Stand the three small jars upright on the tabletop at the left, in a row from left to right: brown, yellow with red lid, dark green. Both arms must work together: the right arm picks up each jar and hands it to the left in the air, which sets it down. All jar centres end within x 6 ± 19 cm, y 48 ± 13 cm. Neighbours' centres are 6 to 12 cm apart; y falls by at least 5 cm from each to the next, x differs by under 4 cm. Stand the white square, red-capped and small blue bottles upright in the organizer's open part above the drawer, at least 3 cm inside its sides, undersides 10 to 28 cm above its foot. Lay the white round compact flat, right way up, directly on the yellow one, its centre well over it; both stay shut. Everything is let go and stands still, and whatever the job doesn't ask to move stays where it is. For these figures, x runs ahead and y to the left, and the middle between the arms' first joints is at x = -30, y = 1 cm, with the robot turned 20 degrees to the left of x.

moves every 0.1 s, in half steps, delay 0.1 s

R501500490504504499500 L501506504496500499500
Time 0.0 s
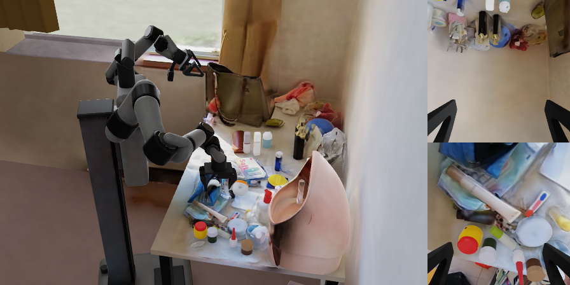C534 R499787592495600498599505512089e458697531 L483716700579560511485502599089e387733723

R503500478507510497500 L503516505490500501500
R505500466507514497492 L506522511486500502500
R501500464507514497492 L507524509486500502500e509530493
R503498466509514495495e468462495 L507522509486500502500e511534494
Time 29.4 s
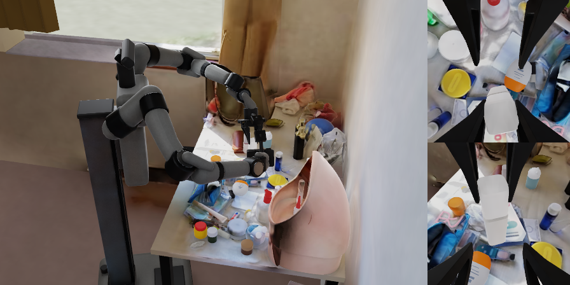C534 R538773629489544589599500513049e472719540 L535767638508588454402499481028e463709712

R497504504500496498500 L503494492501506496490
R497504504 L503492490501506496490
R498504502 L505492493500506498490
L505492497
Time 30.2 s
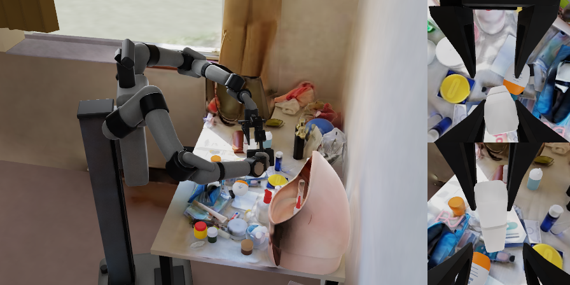C534 R538773630488544589599499514049e472720541 L535767636506588454401499485028e464709711

L504494501
L504496501
hold
hold
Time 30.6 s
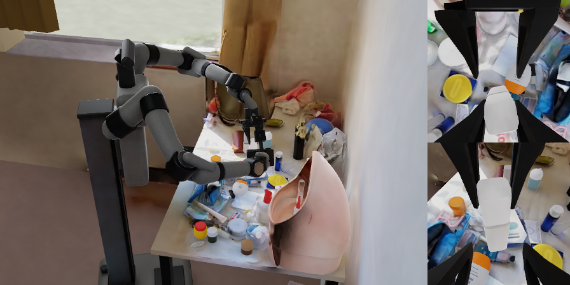C534 R538774630487544589599499515049e472720541 L536766636507588454401500486028e464708711

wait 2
R499502506502492500500
R498506512500486500500
R495508521500482500500
R494508529500478500500
R496506530500478498500
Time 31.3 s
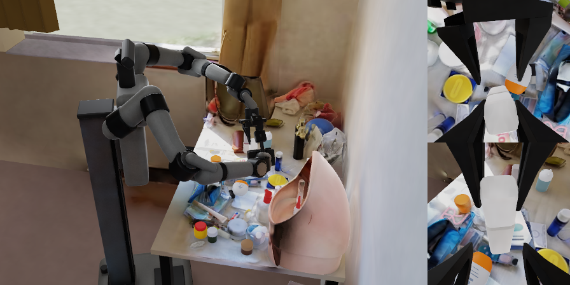C534 R537775632480544587597499523049e474722544 L536766636507588454401500486028e464708711

R495508532500480498500
R497502522500488498500
R497504522
R493508521
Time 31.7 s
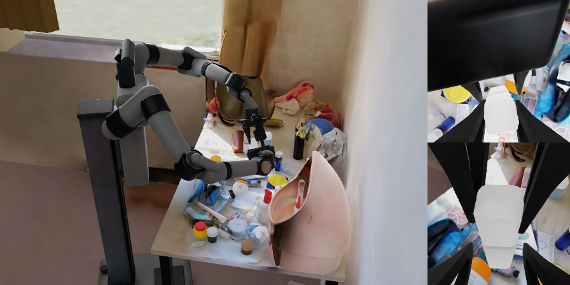C534 R536777637469544584594499535049e478726550 L536766636507588454401500486028e464708711

R493508517
R496504512500500500492
R497504506500500502492
R498502502500500502484
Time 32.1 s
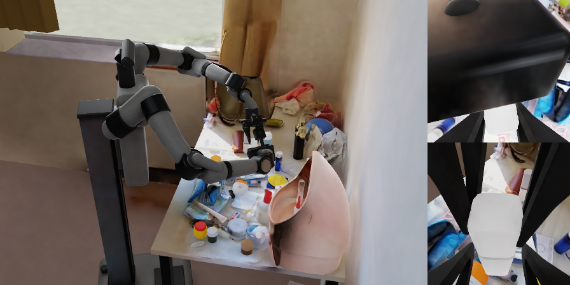C534 R536777639469545584593497535047e478727551 L536766636507588454401500486028e464708711

R498502502500500502484
R498502500500500502484
R500502500500502500484
R500504500500500500492
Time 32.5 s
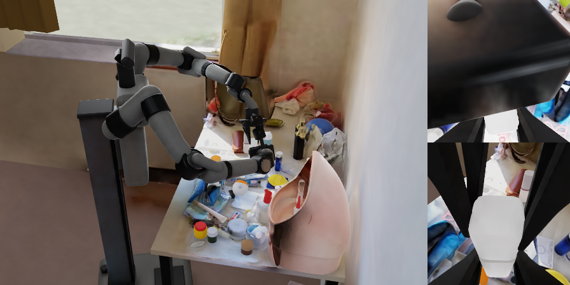C534 R536777640469544584593497536029e478727551 L536766637507589454401500486028e464708711

R498502500500500500492
R498502500500500500492 L498500500500500500518
L498500500500500500518
L497490506500500500514
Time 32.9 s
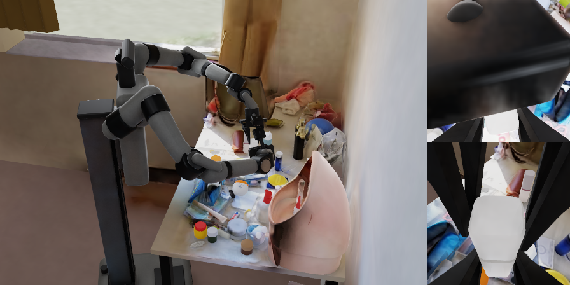C534 R535778640469544584593498536029e478727551 L536766637507589454401500486037e464708711

L499482510
R505496493 L500474516
R509496483 L495472518
R509500477 L497468518
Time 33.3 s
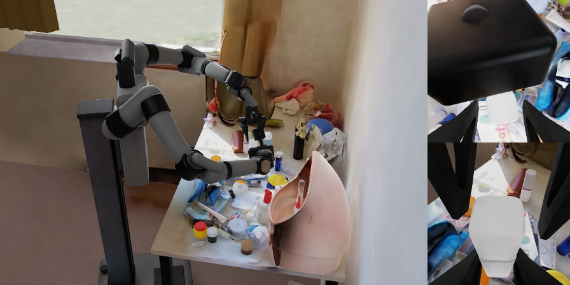C534 R535778639468544584593498536029e478727551 L536763638506589455401500486044e463706711

R512498473 L499470518
R512494473500504500490 L500480516498496500500
R510492471500506500490 L498486514496494497500
R511490467500508500490 L498490514496494497500
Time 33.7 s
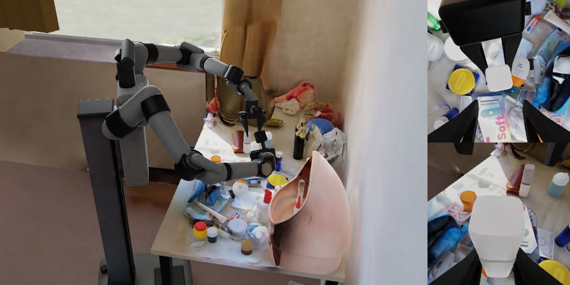C534 R537779635470545584594499535029e478727550 L535759641507589454401500486044e461703713

R512488471502508498490 L502492516498492498500
R511490477502506498490 L502496516498492500500
R511488477502510498490 L502502516496490499500
R509484477502514498490 L503506519496488497500
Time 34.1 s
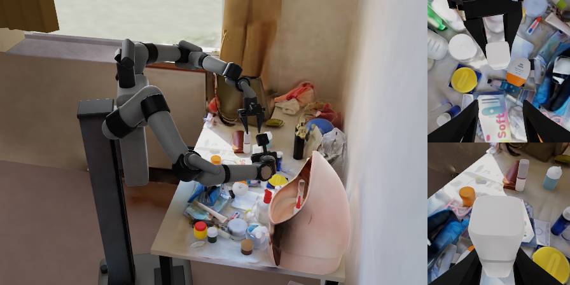C534 R538778630473545585595499531029e476725547 L535757642509588453401502483044e460703715

R510482471500518500490 L501514520496486499500
R509484469500518500490 L501514520494486499500
R503490478500512500490 L502508516496490499500
R505490479500512500490 L501510518496490499500
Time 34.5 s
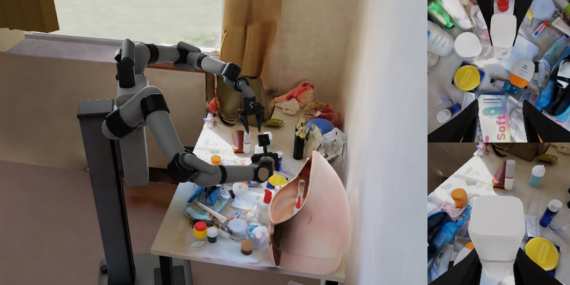C534 R541775624484544588598498519029e473722542 L536758645515586451403503476044e458705717

R505488477500516500490 L502508516494488497500
R506486473500518500490 L501512520494484497500
R509486469500518502490 L501514522494484497500
R505490477500514502490 L499512518496488499500
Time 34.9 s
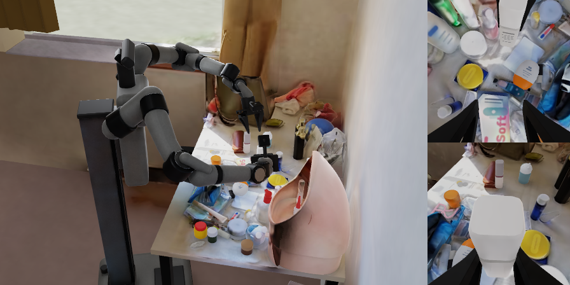C534 R542772620493544590600498508029e470718538 L537759647520583449405505470044e455707719

R503490478500514500490 L499512518496488499500
R505488477500516500490 L501510518494486497500e484526512
R506486471500518500490 L501512522494486497500e482528514
R506486471500518500490 L498520524496486499500
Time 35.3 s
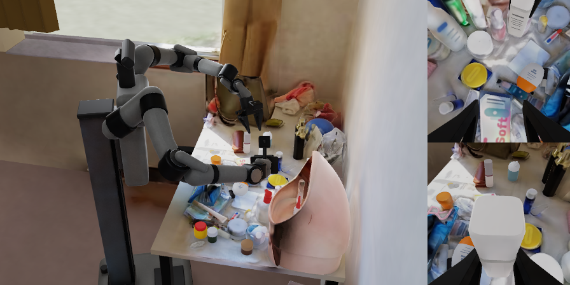C534 R543770615503544590600498498029e467715535 L538759649526581447407506463044e453710721

R505488477500514500490 L499518520496488501500
R505488477500514500490 L501512518496488499500
R505486477500516500490 L501510518496486497500
R506486473500518500490 L499512520494486497500
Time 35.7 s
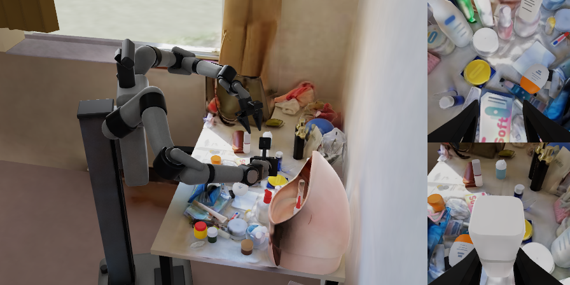C534 R545769611511544589599498488029e464711532 L538761652530579447410505457044e451713723

R506486471500518500490 L499514520494486497500
R505488477500514500490 L501512520496488497500
R505488477500514500490 L500510516494490497500
R507484477500516500490 L502508516494488497500
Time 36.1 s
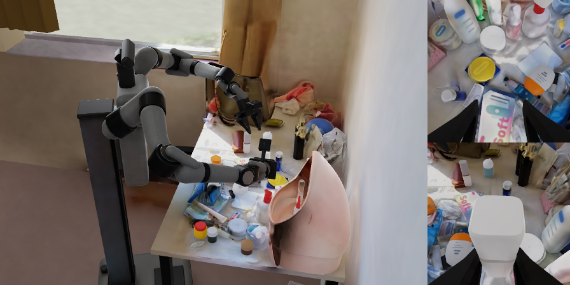C534 R546767606523544587597498476029e460707530 L538763655537576447414506449044e448716724

R508482473500518500490 L501512520494486497500
R510480471500518500490 L499514518494486497500
R507484477500514500490 L500512516496488499500
R505484479500514498490 L500510516496488499500
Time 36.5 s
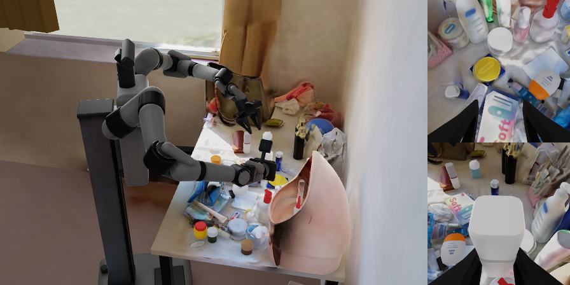C534 R547765600532544584593499464029e457703528 L539765657543573447419506442044e446718726

R505484477500516498490 L501508518494488497500
R508482473500516500490 L501512520495488495500
R510480471500516500490 L499516520494486497500
R509480479500514498490 L498512516496488499500
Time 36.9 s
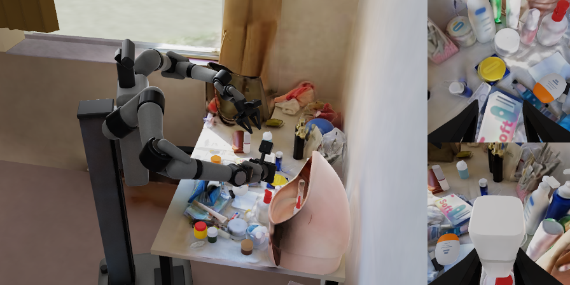C534 R549763595541544580589499454029e455700527 L540766660548570448423506436044e443720727

R505484481500514498490 L500508516496490497500
R505484477500516500490 L501508518494488497500
R508480473500518500490 L501512520494486497500
R510478471500518498490 L499514520494486497500
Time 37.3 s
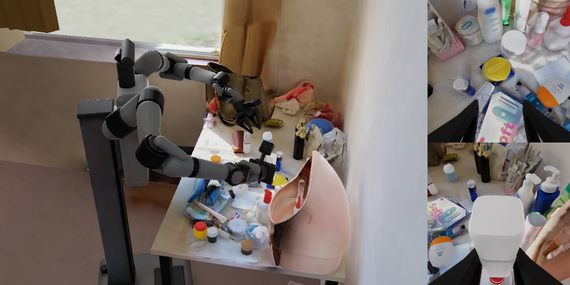C534 R549761592548544576584500446029e453697527 L540767662553568449427505432044e441722727

R507484479500514498490 L500510516496490497500
R505486479500514500490 L499510518496490497500
R507484477500516500490 L501510518494488497500
R510480471500518498490 L499514520494486497500e484522502
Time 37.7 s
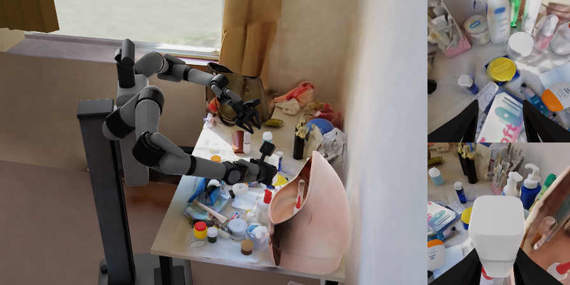C534 R551759586558544569577500436029e451694526 L541769665558564450433504426044e439724728

R510484471500518498490 L499516518494486499500e484524502
R507488481500512500490 L498514514496488499500
R507490481500512500490 L498518512496488499500
R512492475500516498490 L500518514496488497500
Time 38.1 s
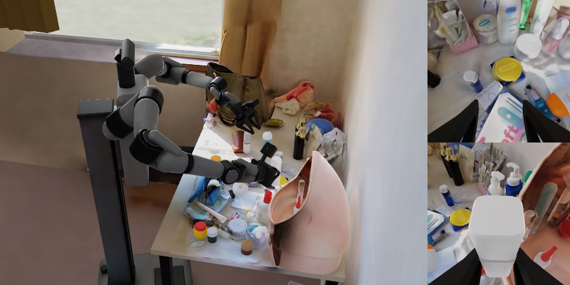C534 R553757581565544562569500428029e449692526 L542771668563562453439503421044e437728728

R512496471500518498490 L500522516496488497500
R512498473500518500490 L497526518496486497500
R509496477500514500490 L500520516496488497500
R509500479500514500490 L498522514498490500500
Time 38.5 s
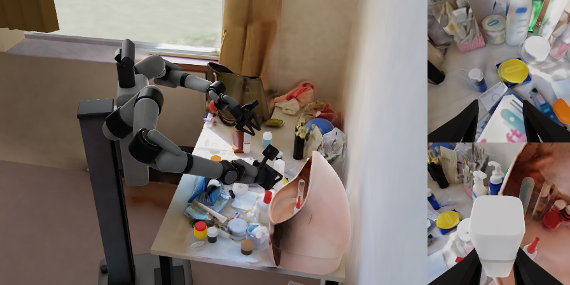C534 R555757576571544555561499421029e449692526 L542773669568559456444502417044e435730728

R512504475500514498490 L500522514498490500500
R514508474500516498490 L500524512498488498500
R514510472500516500490 L501526510498488498500
R513510480502514500490 L501524510498490498500
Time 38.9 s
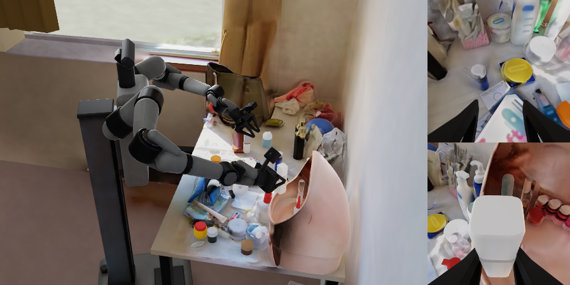C534 R557758570577544546552498415029e449692526 L542777670572557459450501414044e433733728

R513510482502512500490 L500526512498490498500
R515512480502514500490 L500528512500490500500e488536488
R517512478500514498490 L501532510500490500500e488540486
R517512480500514498490 L499532508500490500500
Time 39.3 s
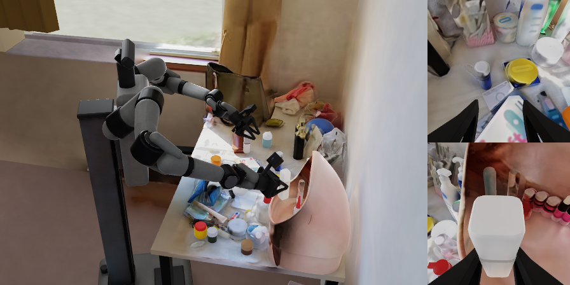C534 R560761566581544539544499410029e450694526 L543780672575554462455501411044e432738726

R515510482502512498490 L497528506500492500500
R518508485502510498490 L499528508500492498505
R524506485500508498490 L499530508500492500505
R526506486500508498490 L497536506500492500500e486540482
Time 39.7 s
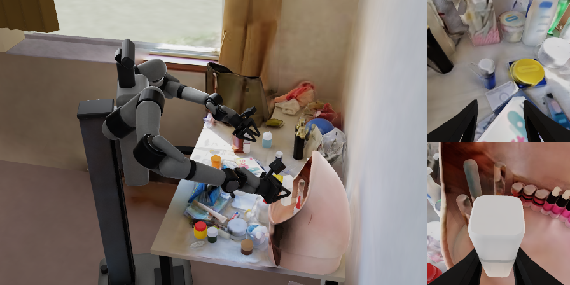C534 R562764562584544532537499407029e452697527 L544784673577553465459501409047e431742724

R526508486502510498490 L497534506500492500500e485542480
R520510487502508498490 L495530505500492502500
R522512489500506500490 L497528504500494502500
R526510490 L503528510502492500500
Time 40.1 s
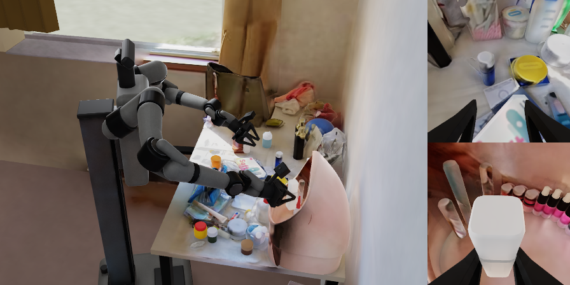C534 R566767559586544528531499405029e454700527 L543789672579552467462499408048e429748721

R529508492500504498490 L501534510502492500500e489538476
R527510494502504498490 L501532506500492498500e486542474
R525510496 L500530502500494500500
R525510496 L500528500500494502500
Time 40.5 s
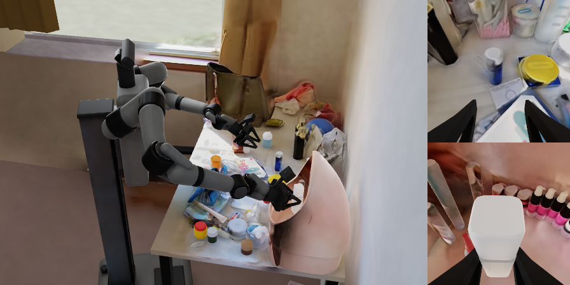C534 R571769557586543525528500404029e457704528 L545792674581551472466501406048e428753718

R529508498 L504526503500494500500
R530510500500500498490 L504530501e490536470
R528510502 L502534502500494502500e489540466
R526508502 L500532502497494504500
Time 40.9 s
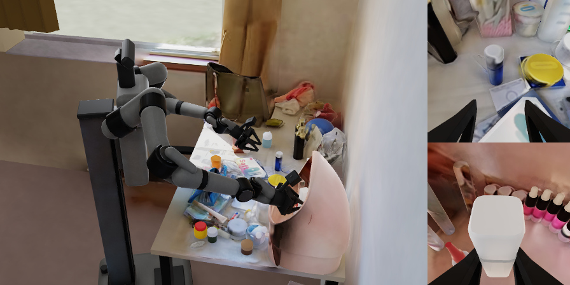C534 R576772555587543524527499404029e460709530 L546796674583550474469501405048e428758714

R526508502 L502528500500494502500
R528508500 L507528505
R528508502 L510526501500496500500
R526508502 L508524499e498526469
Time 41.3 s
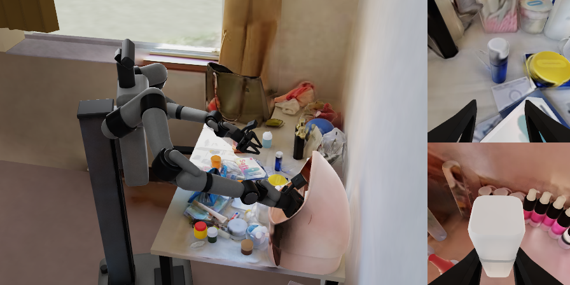C534 R581774554587543524526499404029e463713532 L548801674583550476472500404048e428762710

R524506502 L507520495500498500500e495528467
R518504503 L502518500
R516506504 L500520500
R514508504 L504520503
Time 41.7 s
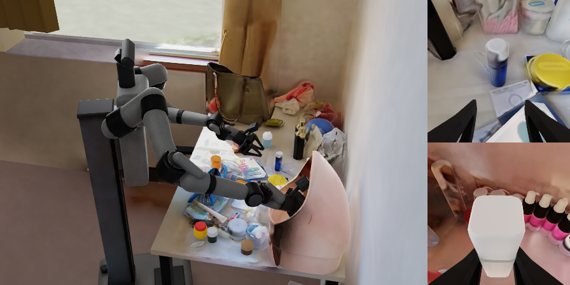C534 R585776553587543524527499404029e466716534 L550803673584549476473500404048e429765706

R514508502 L506518501500498502500e503514478
R512508502 L508512499e502516476
R512504502 L508510499
R512504502 L502520502
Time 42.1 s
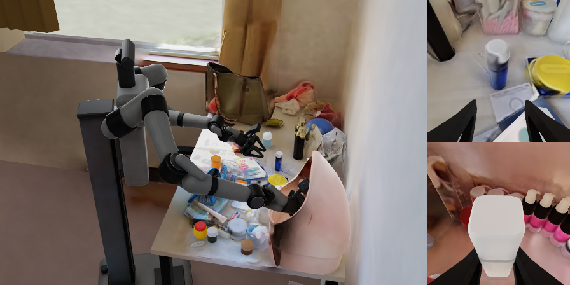C534 R587779553587543524527499404029e467718536 L552804672585548476473500404048e430767703

R512502502 L501518506
R510504501 L502512502
R510504503 L504510501
R510504503 L506508503e502510484
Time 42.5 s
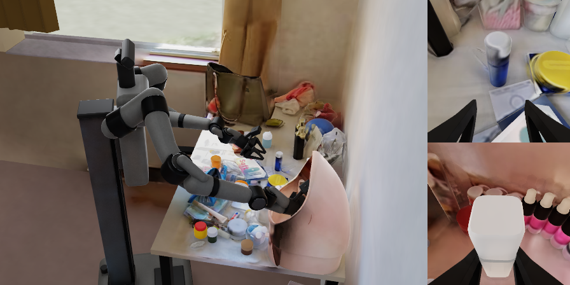C534 R588780553587543524527499404029e469720537 L553807672584550477474499403048e430768701

R508500503 L506504503e498510484
R504500503 L504506503
R504502501 L498516502
R504504501 L499518504
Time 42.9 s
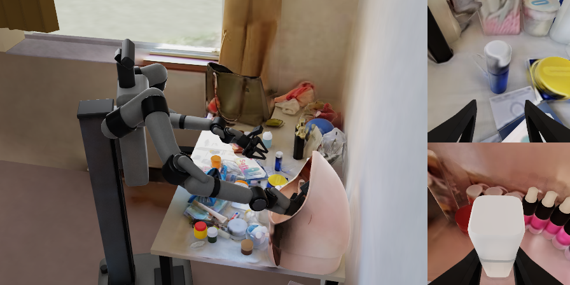C534 R589782553587543524527499404029e469721538 L555806672584548477473500404048e431769699

R504506503 L502514502
R503504505 L504512501
R504504503 L506508501
R504500503 L506504503
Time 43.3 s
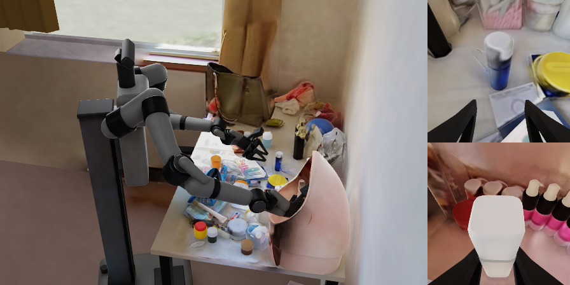C534 R589784553587544524527499404029e469722538 L555808672584550477474499403048e432769699

R504496503
R504496503
R504496503 L498504502
R504496503 L500504502
R502496502 L500504502
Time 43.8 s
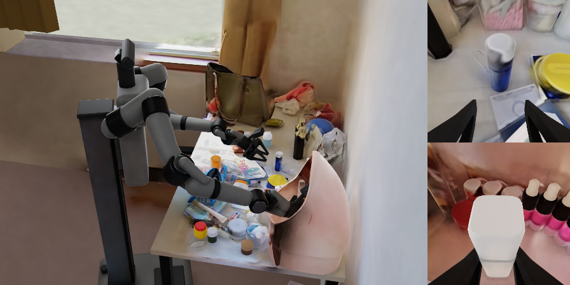C534 R589784553587544524527499404029e470723538 L556808672584550477474500403048e432769698

R502496502
hold
hold
R502498500500500500522 L508506497
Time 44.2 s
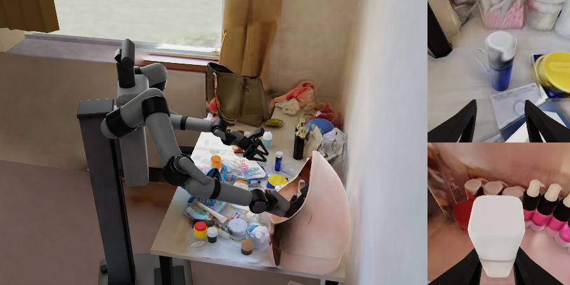C534 R589784553587544524527500404029e470723538 L556809672584550477474500403048e432769698

R500498500500500500522 L519512495
R500498500500500500518 L521510493
L524506491
L526508490
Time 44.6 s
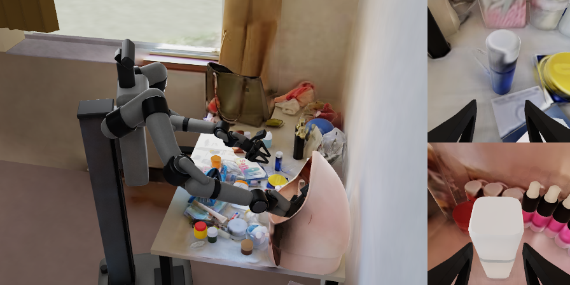C534 R589784553587543524527500404049e470723538 L558811672584550478474500403048e435769696

R498502500 L526512490
L526512488
L520506491
R492492499 L520506491
